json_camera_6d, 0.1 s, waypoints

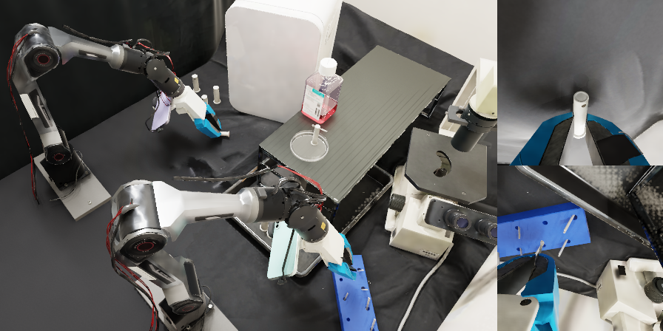R 223 229 846, 49 52 69, 19 -85 50, 2. L -99 -109 1200, 48 46 74, 7 -87 49, 10. Camera 904, 0 -62 -79
{"right": {"position": [0.223, 0.229, 0.846], "rotation": [-0.848, 0.112, 0.519, 0.193, -0.845, 0.499], "gripper": 0.002}, "left": {"position": [-0.099, -0.109, 1.200], "rotation": [-0.872, 0.187, 0.453, 0.069, -0.869, 0.490], "gripper": 0.010}}

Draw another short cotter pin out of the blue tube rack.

{"right": {"position": [0.223, 0.229, 0.846], "rotation": [-0.845, 0.113, 0.523, 0.197, -0.844, 0.500], "gripper": 0.000}, "left": {"position": [-0.095, -0.119, 1.191], "rotation": [-0.834, 0.011, 0.551, 0.209, -0.919, 0.335], "gripper": 0.000}}
